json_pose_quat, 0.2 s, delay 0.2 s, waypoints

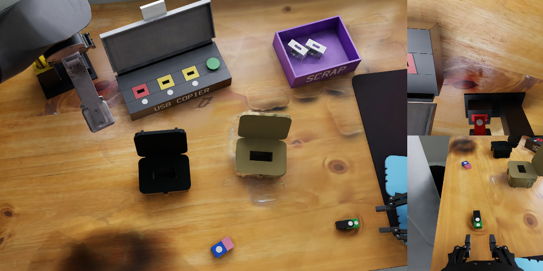R 251 -314 29, 2 91 -41, 100 -3 -1, 30. L 593 243 63, 37 17 -91, -42 91 0, 18. Camera 125 14 812, 36 -2 -93, -5 -100 0
{"right": {"position": [0.251, -0.314, 0.029], "rotation": [0.383, -0.604, -0.584, -0.386], "gripper": 0.030}, "left": {"position": [0.593, 0.243, 0.063], "rotation": [0.205, -0.209, 0.955, 0.044], "gripper": 0.018}}

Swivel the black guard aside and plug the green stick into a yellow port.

{"right": {"position": [0.250, -0.313, 0.029], "rotation": [0.383, -0.603, -0.583, -0.386]}, "left": {"position": [0.593, 0.244, 0.088], "rotation": [0.206, -0.210, 0.955, 0.045], "gripper": 0.000}}
